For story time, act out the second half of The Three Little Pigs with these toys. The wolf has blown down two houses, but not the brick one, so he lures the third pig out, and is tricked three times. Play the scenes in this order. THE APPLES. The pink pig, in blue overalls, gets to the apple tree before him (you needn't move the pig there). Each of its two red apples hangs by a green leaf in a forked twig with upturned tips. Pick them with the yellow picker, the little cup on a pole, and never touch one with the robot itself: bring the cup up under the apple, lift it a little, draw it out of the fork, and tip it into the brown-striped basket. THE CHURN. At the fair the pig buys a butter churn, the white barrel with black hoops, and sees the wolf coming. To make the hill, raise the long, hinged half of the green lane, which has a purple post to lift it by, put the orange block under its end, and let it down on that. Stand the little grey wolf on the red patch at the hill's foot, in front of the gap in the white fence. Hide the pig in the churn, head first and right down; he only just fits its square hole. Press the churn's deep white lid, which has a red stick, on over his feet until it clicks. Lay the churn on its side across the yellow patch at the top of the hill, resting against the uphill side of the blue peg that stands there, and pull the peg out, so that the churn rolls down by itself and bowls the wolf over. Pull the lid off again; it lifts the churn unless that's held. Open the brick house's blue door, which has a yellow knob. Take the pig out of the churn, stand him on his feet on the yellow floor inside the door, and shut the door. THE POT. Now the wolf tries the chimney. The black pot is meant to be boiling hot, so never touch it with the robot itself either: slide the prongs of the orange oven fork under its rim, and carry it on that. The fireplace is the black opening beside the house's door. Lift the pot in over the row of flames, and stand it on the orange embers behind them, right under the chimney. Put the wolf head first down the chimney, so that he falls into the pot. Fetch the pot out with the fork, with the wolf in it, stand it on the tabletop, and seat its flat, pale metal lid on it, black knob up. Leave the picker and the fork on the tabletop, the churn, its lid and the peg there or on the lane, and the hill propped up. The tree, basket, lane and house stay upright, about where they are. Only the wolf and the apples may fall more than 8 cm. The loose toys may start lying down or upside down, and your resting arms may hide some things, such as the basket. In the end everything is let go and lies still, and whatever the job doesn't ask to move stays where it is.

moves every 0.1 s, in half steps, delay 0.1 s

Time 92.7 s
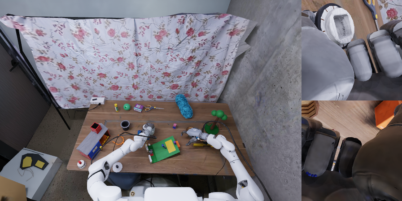C549 R573788396475597494527501404078e629728289 L490801434452548574582495557058e426731318

L503502500500500500524
hold
hold
hold
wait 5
R496500512507492491471 L513486477
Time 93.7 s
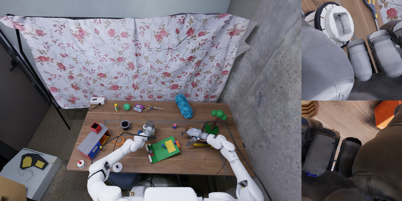C549 R573788396475597494527501404078e629728290 L490801434452548574582495557082e426731317

R491502524516486480471 L527472455
R487496520513490487491 L526478464
R485494519514488486500 L517464475
R489500524520482478500 L510446477
R481496528521480476500 L511456489
